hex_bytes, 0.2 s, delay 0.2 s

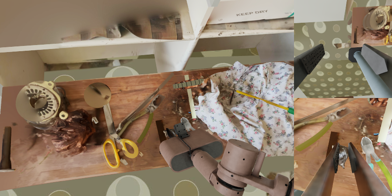R 145 777 184, -19 82 54, 94 0 33, 18. L -502 458 117, 3 100 3, 99 -3 9, 82. Camera 806, 7 93 36, 100 -8 0

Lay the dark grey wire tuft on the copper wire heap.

8167FD7C98098067FFDCA800800800800800800000
